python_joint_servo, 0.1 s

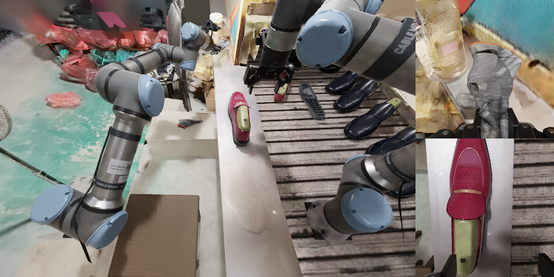R joints -34 -83 -93 -94 90 54, 358 -185 617, 0 0 -100, 4 -100 0, 88. L joints -109 -149 -45 -25 80 8, 897 -31 478, 67 -42 -62, -53 -85 0, 31. Camera -117 2 1024, 56 1 -83, 2 -100 0
right.servo_j([-0.591, -1.449, -1.632, -1.633, 1.572, 0.934])
right.gripper.move(0.088)
left.servo_j([-1.904, -2.600, -0.787, -0.433, 1.395, 0.133])
left.gripper.move(0.031)

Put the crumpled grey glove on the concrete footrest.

left.servo_j([-1.906, -2.535, -0.875, -0.404, 1.397, 0.130])
left.gripper.move(0.000)
